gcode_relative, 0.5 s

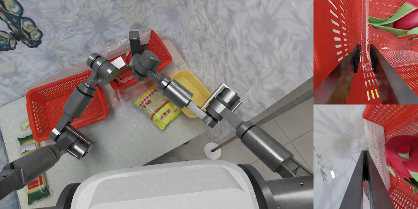R 732 43 154, 87 3 -49, -49 -1 -87, 0. L 583 152 54, 26 -12 -96, 40 -89 22, 18. Camera 67 10 997, 35 -4 -93, -11 -99 0

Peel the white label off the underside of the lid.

T1 G91 G1 X1.7 Y6.2 Z8.4 A0.0 B0.0 C0.0 S0.0
T2 G91 G1 X-28.1 Y-5.3 Z-0.7 A-0.2 B-0.3 C1.5 S0.0
